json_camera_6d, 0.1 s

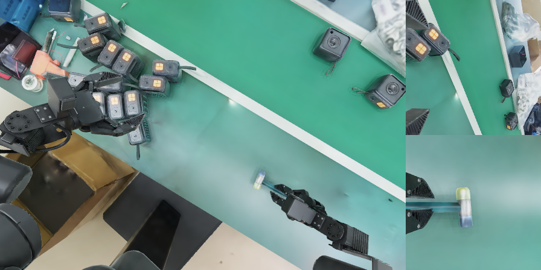R 249 184 694, -31 -15 94, 49 -87 3, 16. L -164 -103 531, 70 -40 59, 52 85 -4, 108. Camera 749, -1 -2 -100
{"right": {"position": [0.249, 0.184, 0.694], "rotation": [-0.814, -0.467, -0.345, 0.489, -0.872, 0.027], "gripper": 0.016}, "left": {"position": [-0.164, -0.103, 0.531], "rotation": [0.485, -0.338, -0.807, 0.522, 0.852, -0.043], "gripper": 0.108}}

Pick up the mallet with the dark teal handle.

{"right": {"position": [0.247, 0.181, 0.693], "rotation": [-0.732, -0.585, -0.348, 0.619, -0.785, 0.016], "gripper": 0.000}, "left": {"position": [-0.164, -0.103, 0.531], "rotation": [0.485, -0.338, -0.807, 0.522, 0.852, -0.043], "gripper": 0.108}}
